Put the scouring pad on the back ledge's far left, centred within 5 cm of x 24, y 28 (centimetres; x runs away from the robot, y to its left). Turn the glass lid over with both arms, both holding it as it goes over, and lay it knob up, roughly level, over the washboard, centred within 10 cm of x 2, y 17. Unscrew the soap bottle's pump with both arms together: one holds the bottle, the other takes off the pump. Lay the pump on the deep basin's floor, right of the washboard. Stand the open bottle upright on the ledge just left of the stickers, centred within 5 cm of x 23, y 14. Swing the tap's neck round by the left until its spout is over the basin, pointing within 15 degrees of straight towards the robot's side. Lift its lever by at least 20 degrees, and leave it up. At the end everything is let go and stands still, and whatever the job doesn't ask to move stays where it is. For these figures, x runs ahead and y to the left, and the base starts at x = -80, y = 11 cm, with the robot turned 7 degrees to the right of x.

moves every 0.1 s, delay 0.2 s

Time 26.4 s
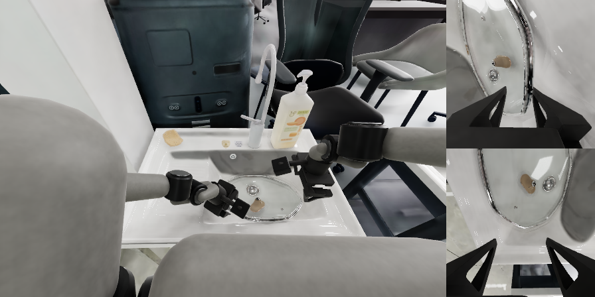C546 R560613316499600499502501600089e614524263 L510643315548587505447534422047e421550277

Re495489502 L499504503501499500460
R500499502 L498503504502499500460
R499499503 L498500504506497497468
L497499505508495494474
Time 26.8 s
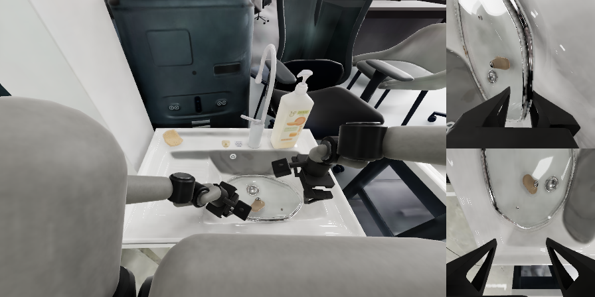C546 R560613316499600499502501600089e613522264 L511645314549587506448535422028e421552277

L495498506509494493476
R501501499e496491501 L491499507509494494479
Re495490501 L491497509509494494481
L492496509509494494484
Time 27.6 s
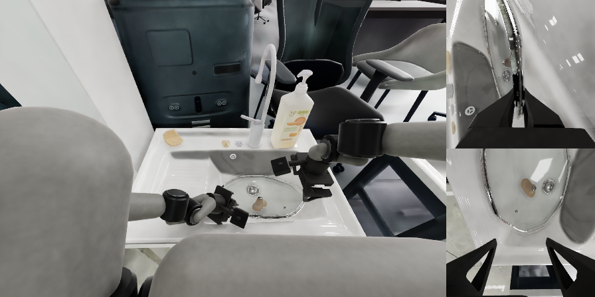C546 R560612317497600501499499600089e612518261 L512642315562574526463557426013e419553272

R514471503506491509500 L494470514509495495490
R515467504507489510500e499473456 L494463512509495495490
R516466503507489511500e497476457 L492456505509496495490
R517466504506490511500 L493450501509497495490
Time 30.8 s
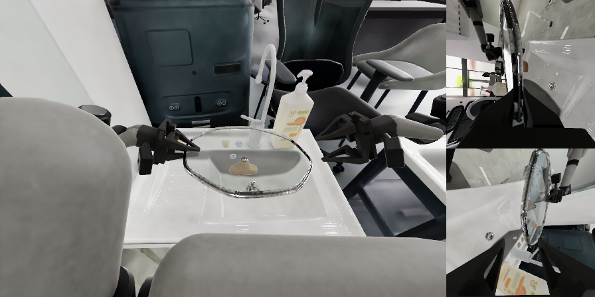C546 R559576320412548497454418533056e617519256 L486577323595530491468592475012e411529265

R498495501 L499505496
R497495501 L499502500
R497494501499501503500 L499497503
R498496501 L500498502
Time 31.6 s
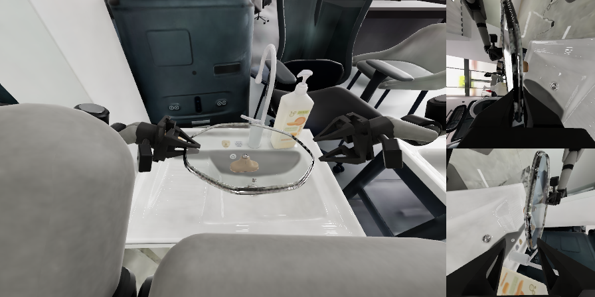C546 R558576320411545496456417534056e617520257 L486577322595530491469592474012e411530265

hold
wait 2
R494498501501497502500
R487497502503494503500
R478500503504493503495
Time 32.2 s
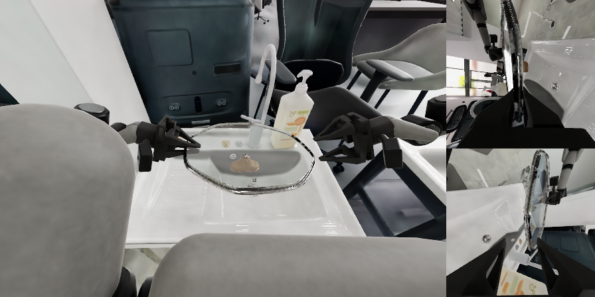C546 R558575320410544495457416534056e617521258 L486577322595529491469592475012e411530265

R473503501503493504495
R471509497501496503488
R472511498501499501491
R479510497500500500492
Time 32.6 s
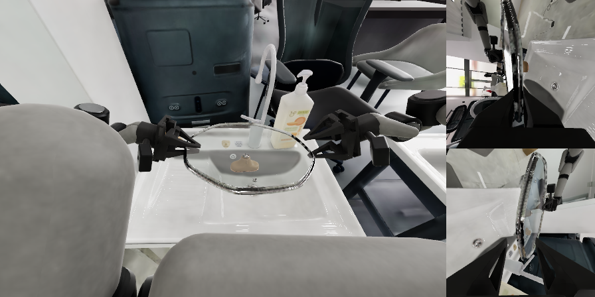C546 R548575321409540490459413526047e616524261 L486577322595529491469592475012e411530265

R486510496
R493507498500499499460 Le498506499
R497505498500499499461 Le498506499
R499504499500500499476 L500502499
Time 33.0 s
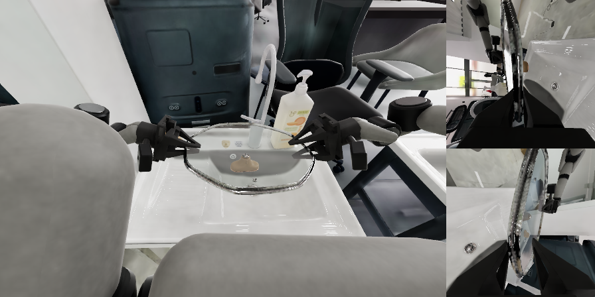C546 R542577321409539490459412526024e616526263 L486576323595530491469592475012e411530264

R499503500500500499489 L500504497
R500502501500501499489 L500502499
R500501501500501499489
R499502500496501499490 L500502499497501501490
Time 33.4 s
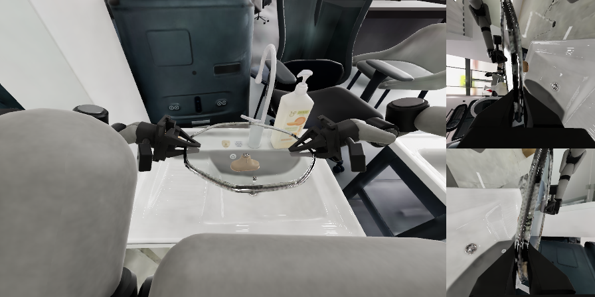C546 R542578320409540489459413526012e616526263 L486576322596528491470592474013e410531264

R499501500492500500490 L500502499493501501490
R499502498486500500490 L500502500486500500490
R498500498483500500490 L500500501483500500490
R497499499482500500490 L499500501482500500490
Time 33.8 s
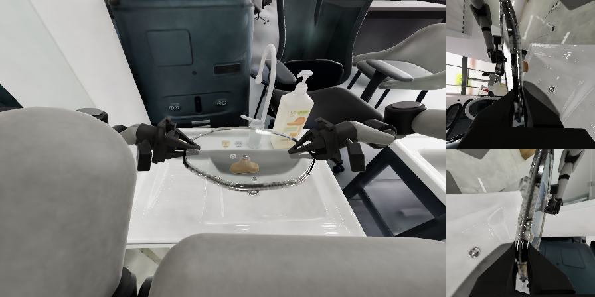C546 R542579319409539484458417536012e614526265 L486578321595528487470588463013e411531265

R498498500482500500490 L499499502483501500490
R497497500482500500490 L499499502483501499490
R497497500482500500490 L500498502483501499490
R497498499482499500490 L499498501483501500490
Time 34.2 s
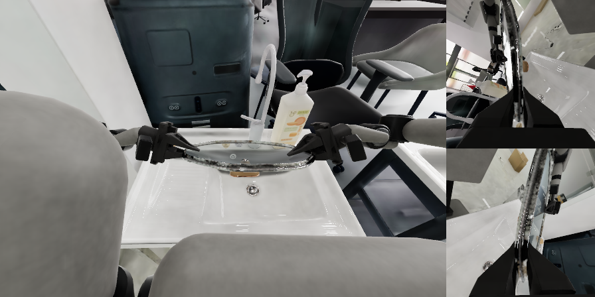C546 R542580317409532475459430559012e610525270 L485579320595523480470573439013e414531269

R497498499482499499490 L499498501483501500490
R498499498482499499490e503507498 L500499501482501500490
R498501498481499499490e506510495 L500500500482501500490
R498501497480500501490 L500501499481501500490e497503495
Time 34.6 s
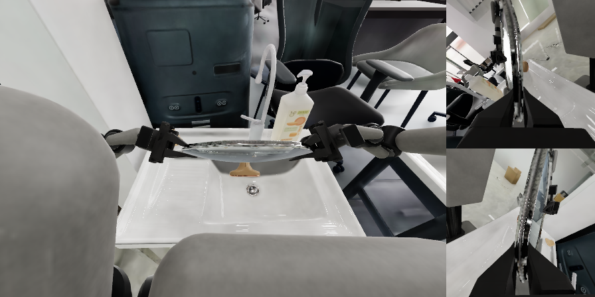C546 R541579318409525467458448574012e608525273 L485579320595517475470554422012e415530270

R499504494479500500490 L499503497481501500490e496503494
R498503494479499499490 L498503497481501500490
R497502495479499500490 L498502497481501500490
R497502494479499500490 L497502497480501500490
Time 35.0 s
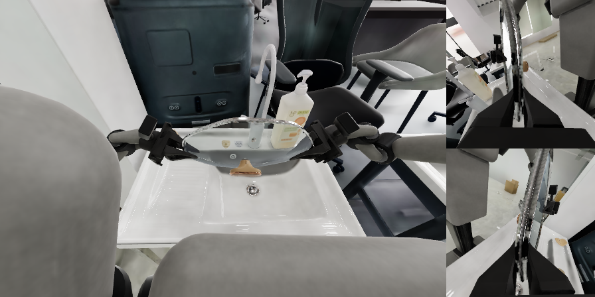C546 R541579318408514462460469586012e609527272 L485580320595510471470531410012e415531269

R497502494479499500490 L497502497480501500490
R497501494479499500490 L497501497481501500490
R497500494480499500490 L497500498481501500490
R497500494480499500490 L497500498481501500490
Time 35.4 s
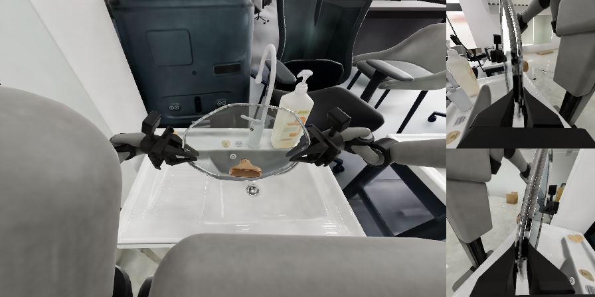C546 R541579317408503460460495592012e609528271 L485581319595502470470504405012e415530268

R497500495480498500490e504506497 L497500499481501500490
R496500495479498500490e504507497 L496501499481500499490
R496500495480498501490 L496501499481501500490
R496500494480498501490 L496501498481501500490
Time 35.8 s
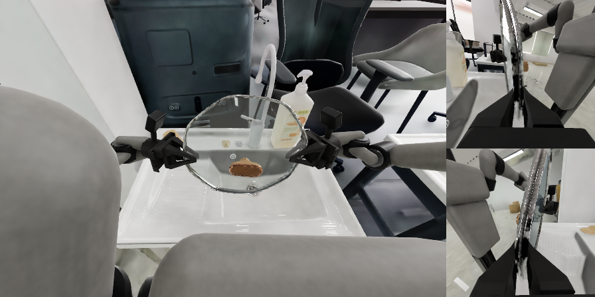C546 R541579317408492462461521590012e610529270 L484582319595493471470478407012e415529267

R496498495480498501490 L496499499481501500490
R496498495479498501490 L496500499481500499490e497502496
R496499495480498501490 L495500500481500499490e497503496
R495498496480498502490e503507498 L496500500481500499490
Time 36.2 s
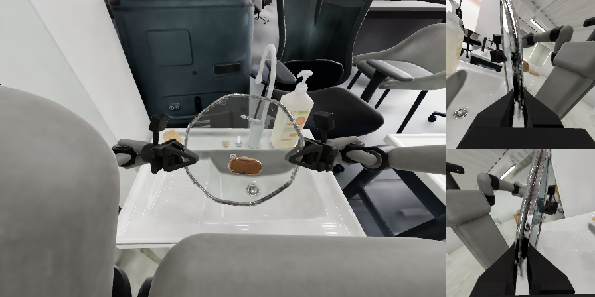C546 R540580317408480467462545580012e611530270 L484582318595486473470452418012e415529267

R495498496480497502490e503508498 L495500500481500499490
R495498496480498502490 L495500500481500499490
R495497496480498502490 L494501500481500499490
R494497497480498502490 L495500501481500499490
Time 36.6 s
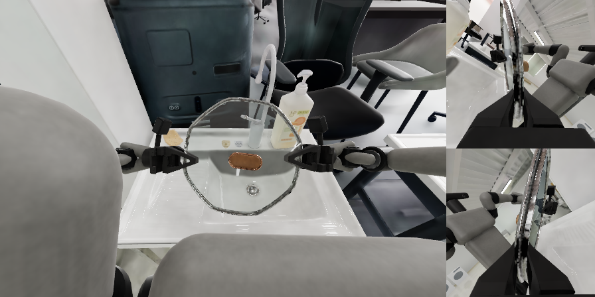C546 R540581317408472474461566565011e611531270 L484583318596480478470431434012e414529267

R494497498480498502490 L494501501481500499490
R494497498480498502490e502508499 L494501502481500499490
R494497499480498502490e503509498 L495501502481500498490e498506500
R495497498480499503490 L495501502481500499490e497507499
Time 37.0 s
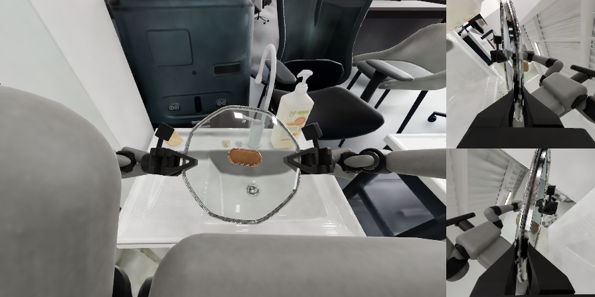C546 R540581318408465483461581544011e611532270 L484583317596475485471415456012e414529267

R495498497479499503490 L495503500480500499490
R495498498479499503490 L495504500480499499490
R495497500480499503490 L494503501481499499490
R495496501484499503490 L495503501485499499490
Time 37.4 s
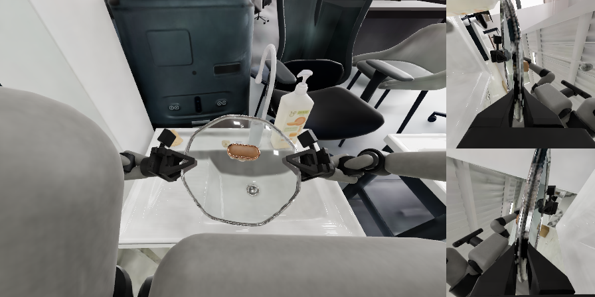C546 R539582318408461494460590520011e612534270 L483584317596472492471406481012e414530267

R495496500488499503490e503509498 L496503501488500499490
R495495500493499503490e504508497 L496502502494500500490
R497495499498499503490 L497502501
R497494498 L497501501
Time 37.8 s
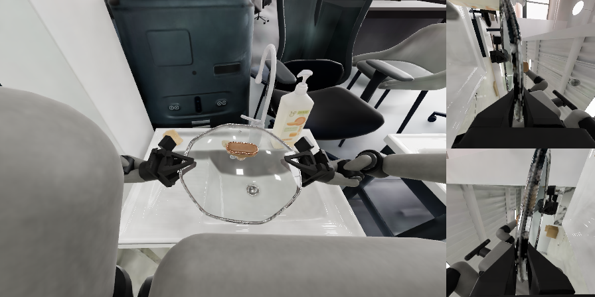C546 R539583318408460501460591504011e612535270 L482584318596471497471404497012e414531268

R497493498 L497501501
R497493498 L497501501
R497493498 L496501501
R497494498 L497501500
R497495499 L497500501
R497496499 L498501501
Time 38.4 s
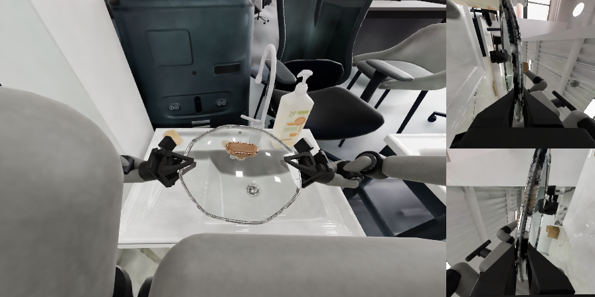C546 R539583318409460501460591504012e612536269 L483584318596471497471404497012e414531268

R497495499 L498501501
R497496499 L498501501500499499508
R498497499 L498501501
R498497499 L497503500500499500519
R498498499 L495504501500499500519
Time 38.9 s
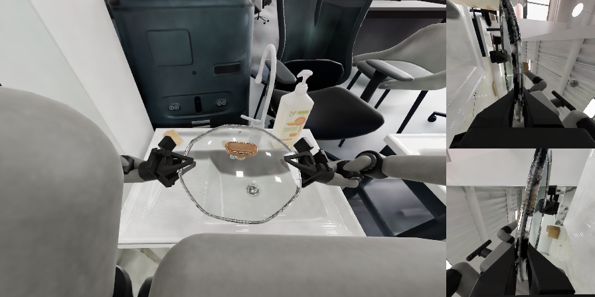C546 R539583318409459501459591504012e612536269 L482584318596471497471404497013e414531268

L486507500499495500533
R503499503 L479510498499492500523
R503499503 L472508495500490501519
R503499503 L469504494502489503509e492491478
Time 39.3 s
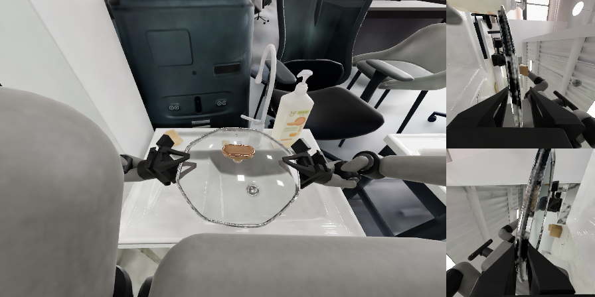C546 R537582317409458499458591502012e612536270 L479585319596472501472404492050e414530266

R503499503 L477493491505493506506e493482475
R502499502 L486485488508497509500
L494477487510500511500
L496473487512501513500
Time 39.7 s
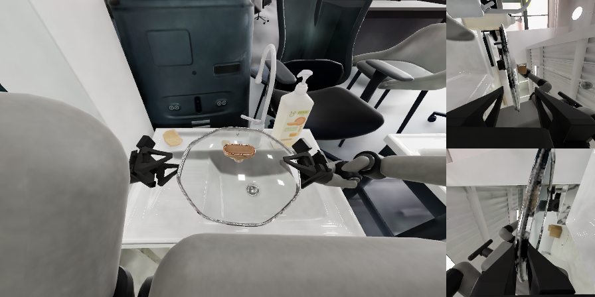C546 R538582317409458500458591502012e612536269 L471583318597478509480404481059e412524259

L498472486512502514500
L498473487512503514500
L501476489512503513500
L504479491512504513500
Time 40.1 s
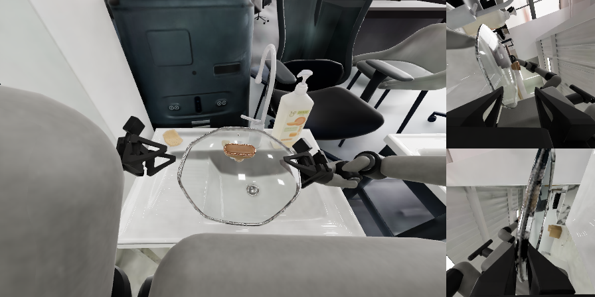C546 R538582317409458500458591503012e612536269 L470571315600496503497407462059e413513249

L510484494512506512500
L514487496512507512500
L519490499512509512500
L521492500511510512500
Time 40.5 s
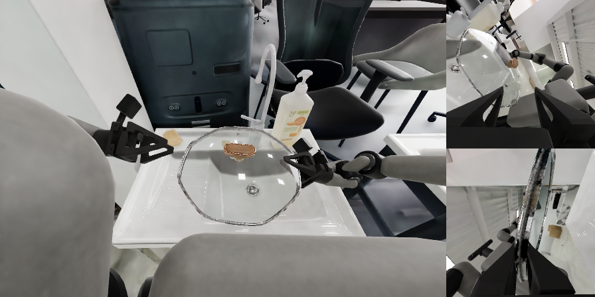C546 R538582317409458500458591503012e612536269 L474564313599513497509417446059e415507243

L521494501511510512500
L524495500510511511500
L523495500510510511500
L523495500510510512500
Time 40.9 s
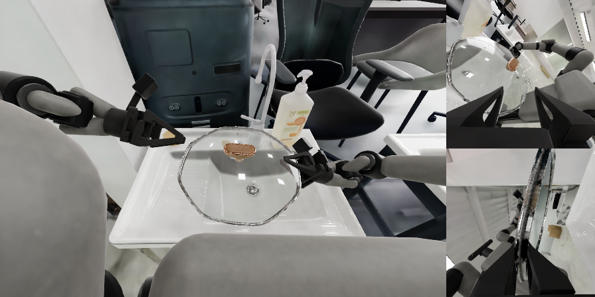C546 R538582317409458500458591503012e612536269 L482561315595530489514431429059e415505243

L523496499510510512500
L523496500510511512500
L523496499510511512500
L523495500511510513500
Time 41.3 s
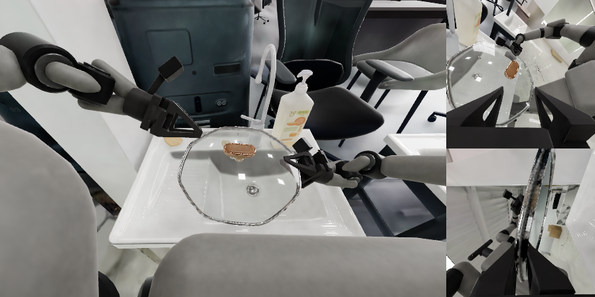C546 R538582317409458500458591503012e612536269 L491558316586548484514446417059e416505247

L520498500511510512500
L518501500511510512500
L514508499510510511500
L512510499511511511500
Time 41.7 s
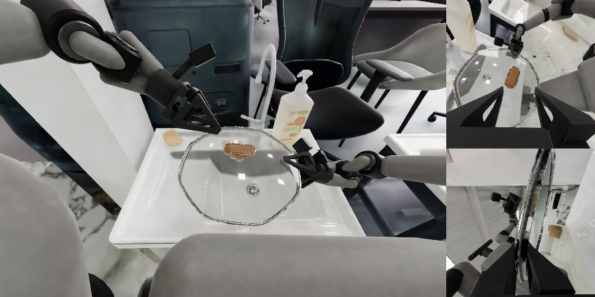C546 R538582317409458500458591503012e612536269 L499556318575564483509465407059e417505253

L508514500511511511505
L507515500512511510505
L503511498506507506500
L503510498505506505500
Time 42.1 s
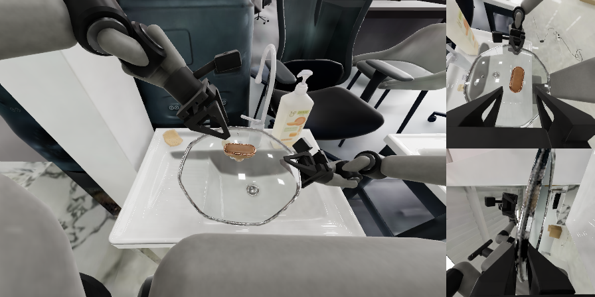C546 R538582317409458500458591503012e612536269 L503560319563577486499484401062e418505258

L502512499506506506500e505495503
L504512497506507506500e506494503
L501507498503504504500
L499504502504502504500
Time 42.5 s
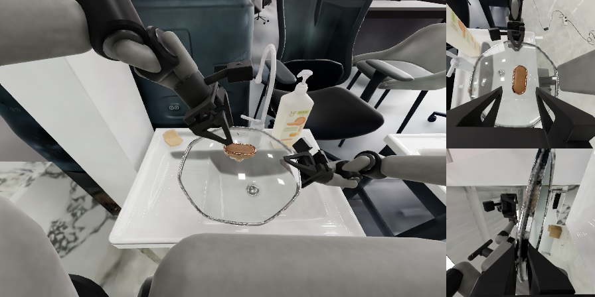C546 R538582317409458500458591503012e612536269 L505563318556582488490492401062e419505260

L499508501503503504500
L500509499503504504500
L501510497502504504500
L501510496502503504500e505495500
